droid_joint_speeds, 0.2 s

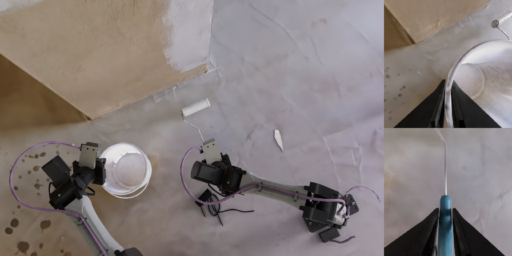R joints 50 122 94 -44 22 48, 353 14 89, 47 -2 -88, -2 -100 1, 24. L joints 16 125 117 -66 30 43, 489 359 177, 37 -42 -83, -55 -81 17, 9. Camera 292 116 1273, 16 -7 -98, -40 -92 0

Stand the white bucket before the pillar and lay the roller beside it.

[0.23, 0.18, 0.29, -0.08, -0.02, -0.10, 1.00, 0.20, 0.09, 0.14, 0.02, -0.07, -0.21, 1.00]
